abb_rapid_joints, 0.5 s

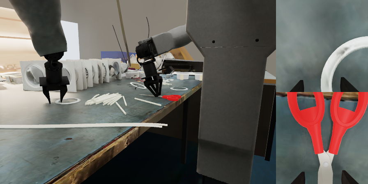R joints -50 -43 92 108 25 30 81, 321 -88 17, -33 -5 -94, -15 99 0, 40. L joints 58 51 -90 -86 83 43 -13, 615 240 14, 30 -16 -94, -48 -88 -1, 39. Camera -71 665 196, 54 -82 -20, -83 -55 0
T_ROB_R: MoveAbsJ [-49.9,-43.1,91.6,108.0,25.4,30.4,81.2], vmax, fine, tool0;
T_ROB_R: g_MoveTo 39.5;
T_ROB_L: MoveAbsJ [57.9,50.8,-89.9,-85.8,83.5,43.2,-13.3], vmax, fine, tool0;
T_ROB_L: g_MoveTo 39.3;

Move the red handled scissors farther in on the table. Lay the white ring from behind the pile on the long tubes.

T_ROB_R: MoveAbsJ [-49.8,-42.9,91.6,107.6,25.7,30.4,80.9], vmax, fine, tool0;
T_ROB_R: g_MoveTo 37.8;
T_ROB_L: MoveAbsJ [57.9,50.4,-90.4,-85.4,83.2,42.6,-12.7], vmax, fine, tool0;
T_ROB_L: g_MoveTo 38.1;
